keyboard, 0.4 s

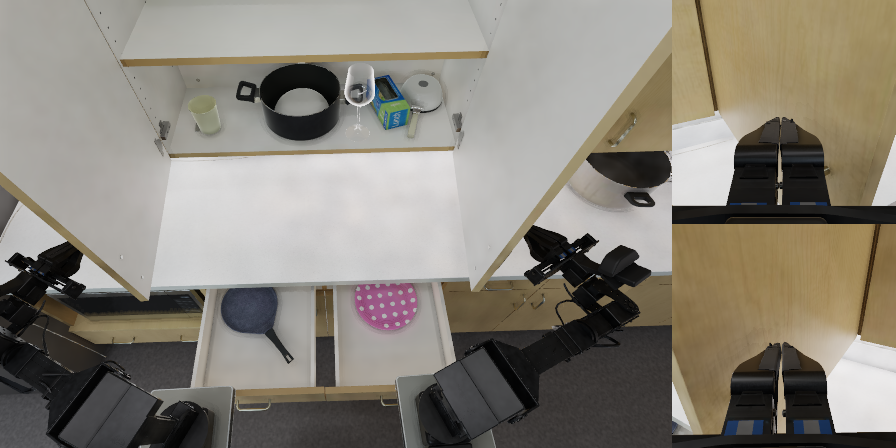R 378 653 410, -51 1 86, 86 1 51, 0. L -513 654 382, 42 0 91, 91 -1 -42, 0. Camera 1179, -1 84 54, 100 1 0

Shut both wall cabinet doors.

R> a6 w1 L> d6
